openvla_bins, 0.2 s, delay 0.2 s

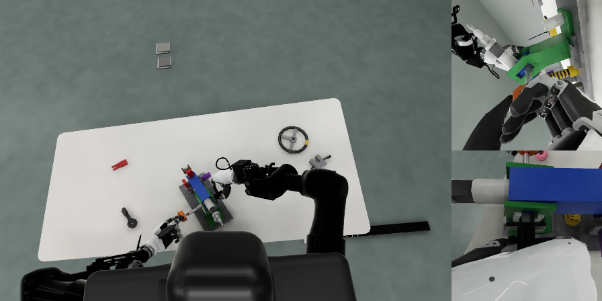R -28 168 1155, -36 79 49, -50 -61 62, 21, tips -36 124 220, -31 162 204, -40 120 159, -60 125 150, -80 130 142. L -157 241 1120, 66 -74 16, -18 5 98, 38, tips 36 116 225, 31 172 207, 41 123 159, 61 128 151, 82 135 145. Camera 1224, -2 -41 -91

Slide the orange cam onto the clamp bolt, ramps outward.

128 128 128 128 128 128 0 128 128 128 128 128 128 128 128 128 128 128 128 128 128 128 129 127 128 128 128 128 0 128 128 128 128 128 128 128 128 128 128 128 128 128 128 128
